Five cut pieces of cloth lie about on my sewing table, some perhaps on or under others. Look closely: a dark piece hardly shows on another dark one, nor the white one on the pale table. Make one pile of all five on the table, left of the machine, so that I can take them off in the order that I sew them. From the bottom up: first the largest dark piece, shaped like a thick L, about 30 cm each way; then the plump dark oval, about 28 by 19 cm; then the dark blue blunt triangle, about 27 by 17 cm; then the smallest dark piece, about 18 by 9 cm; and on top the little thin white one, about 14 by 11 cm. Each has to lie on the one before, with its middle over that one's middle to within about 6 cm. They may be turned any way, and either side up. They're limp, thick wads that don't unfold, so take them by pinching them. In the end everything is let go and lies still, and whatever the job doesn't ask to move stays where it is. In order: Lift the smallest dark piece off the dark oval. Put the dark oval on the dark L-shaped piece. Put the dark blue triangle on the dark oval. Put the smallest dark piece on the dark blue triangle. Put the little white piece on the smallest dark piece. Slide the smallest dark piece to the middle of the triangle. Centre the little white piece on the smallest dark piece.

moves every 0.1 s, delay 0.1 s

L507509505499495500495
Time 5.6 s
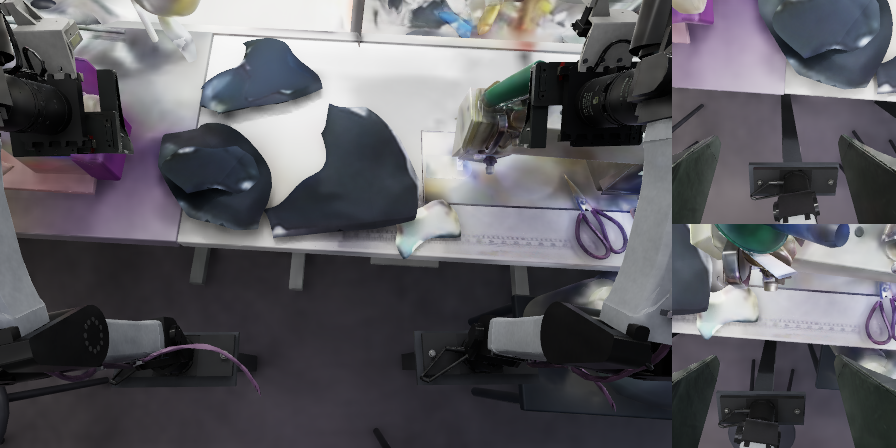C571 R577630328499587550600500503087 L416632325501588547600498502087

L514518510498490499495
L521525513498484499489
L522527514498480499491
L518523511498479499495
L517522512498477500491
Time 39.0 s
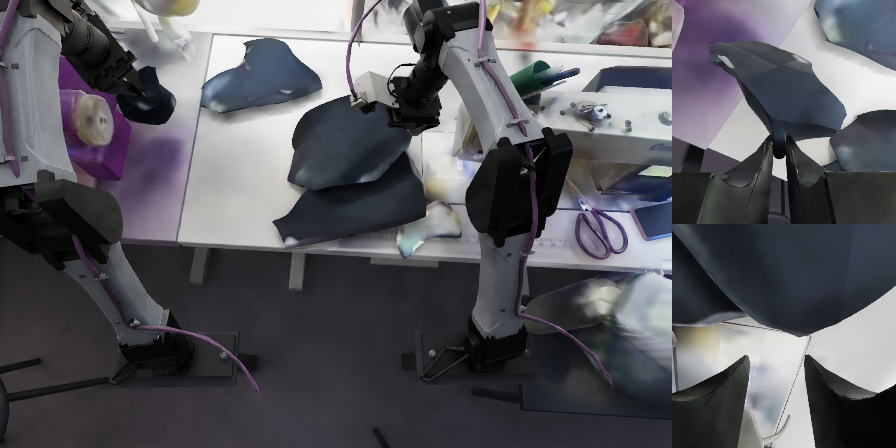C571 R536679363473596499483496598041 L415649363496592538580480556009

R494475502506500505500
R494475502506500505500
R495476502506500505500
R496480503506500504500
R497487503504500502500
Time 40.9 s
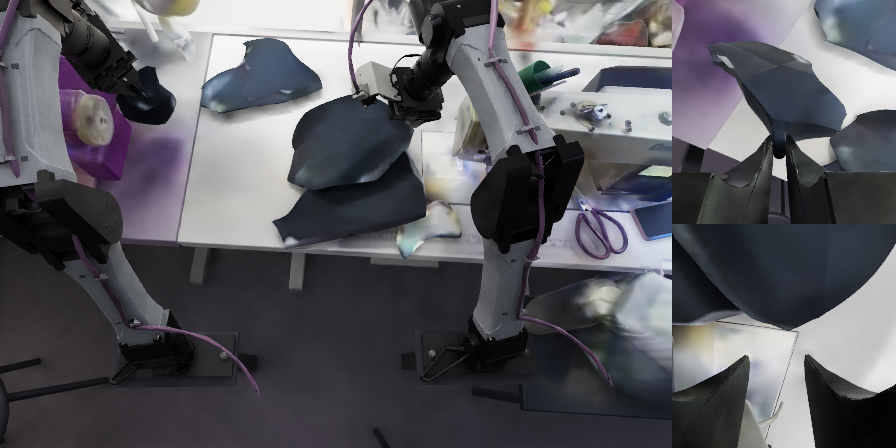C571 R534672363469595505483489598041 L415649363496592538580480556009

R500502500 L502527503492520506491
R500502500 L504533502490524507491
R501502500 L506534500489526508491
R501502500 L510532499490528508491
L515532496490522506491
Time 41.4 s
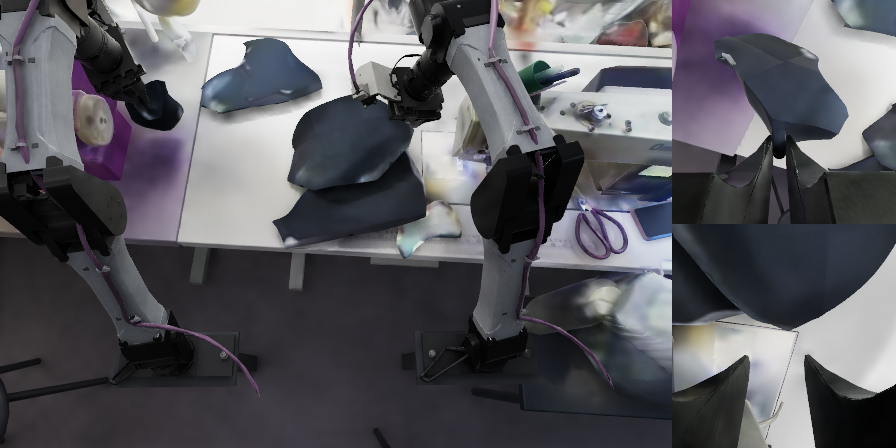C571 R534672363469595505483489598041 L415657363498595531592489539009

L517534492489515504491
R501502500 L522535486489506502491
L526533482489500501491
L530528478490496500491
L522511485495496501491
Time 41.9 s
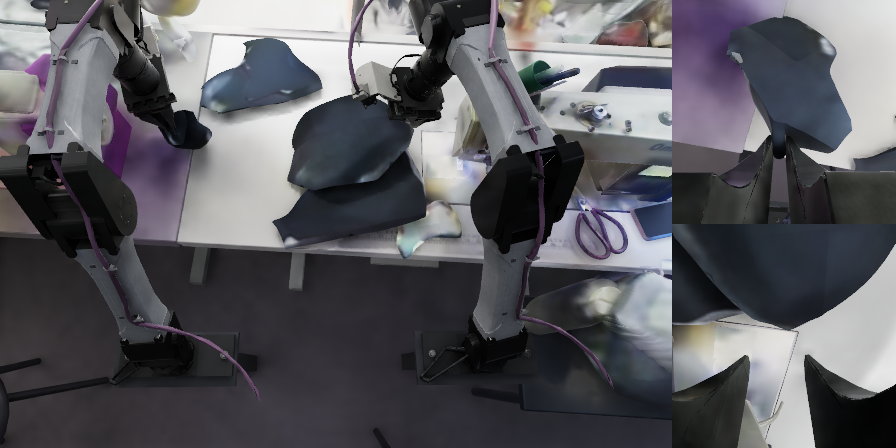C571 R534672363469595505483489598041 L423672358500599516596496527009

L522504484497494500491
L525502481497493500491
L531507476495493500491
L526505482497494500491
L525507482497494500491
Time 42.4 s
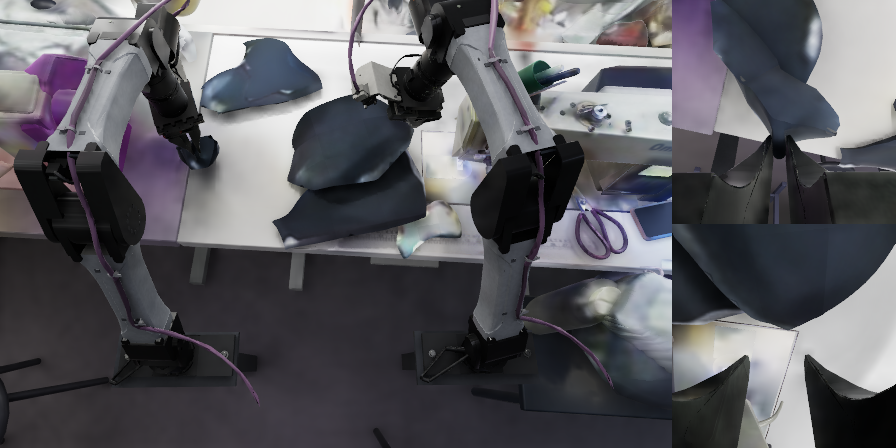C571 R534672364469595505483489598041 L434679349500600505595498533009

L526509480497493500491
L531512476495492499491
L525508482496494499491
L524511484499495499491
L524516484501497500491
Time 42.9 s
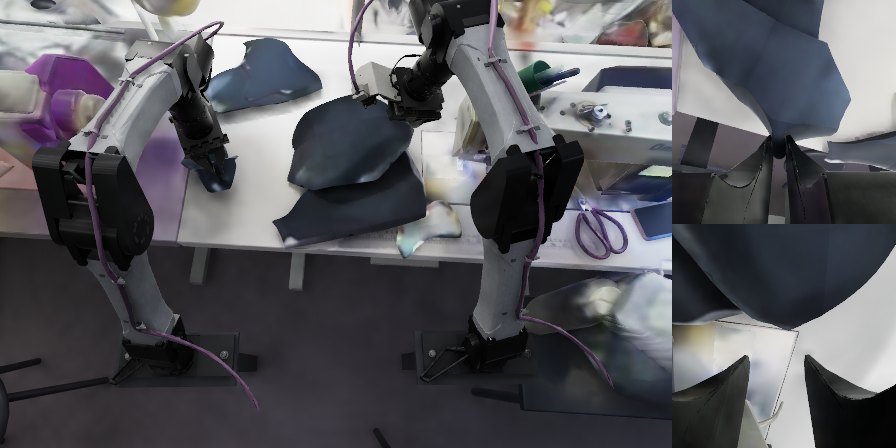C571 R534672364469595505483489598041 L443686342499600497592502539009

L529521478
L522514483
L519514485
L518518487502498499491
L517519486
